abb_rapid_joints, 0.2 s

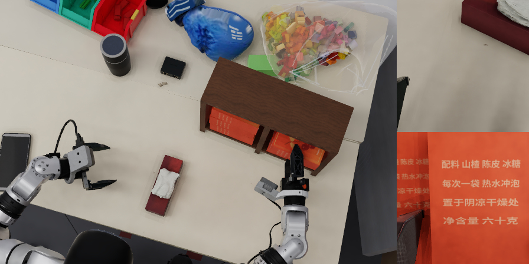R joints -37 -45 -26 42 -59 -48 8, 414 -294 172, 96 27 0, 0 0 100, 70. L joints -15 64 -4 -19 -45 32 -45, 276 124 87, 44 -75 -48, -86 -51 2, 81. Camera 42 -174 1392, 28 8 -96, 30 -95 0
T_ROB_R: MoveAbsJ [-36.8,-45.4,-26.3,41.6,-59.4,-47.6,8.4], vmax, fine, tool0;
T_ROB_R: g_MoveTo 69.9;
T_ROB_L: MoveAbsJ [-14.5,64.0,-4.3,-19.5,-45.2,31.9,-44.6], vmax, fine, tool0;
T_ROB_L: g_MoveTo 80.7;

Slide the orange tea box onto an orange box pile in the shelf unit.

T_ROB_R: MoveAbsJ [-36.6,-45.1,-26.5,40.8,-59.2,-47.4,9.1], vmax, fine, tool0;
T_ROB_R: g_MoveTo 70.8;
T_ROB_L: MoveAbsJ [-14.2,64.1,-4.1,-19.5,-45.6,31.3,-44.7], vmax, fine, tool0;
T_ROB_L: g_MoveTo 81.8;
